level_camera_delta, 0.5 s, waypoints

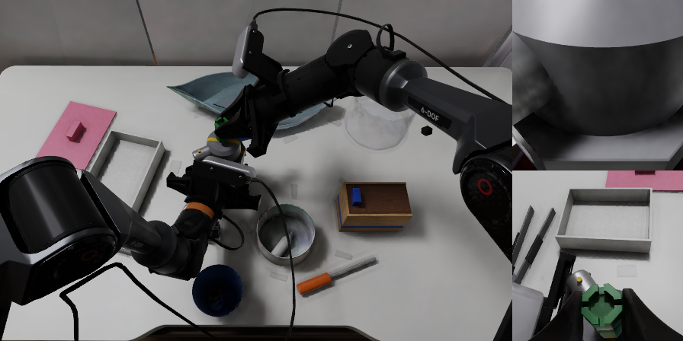R -48 515 362, -79 62 0, 10 12 99, 22. L -55 647 361, 25 40 88, 96 0 -28, 62. Camera 706, 0 88 48, 100 0 0

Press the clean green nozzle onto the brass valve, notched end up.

R503519498497501500486 L499502499499500500490
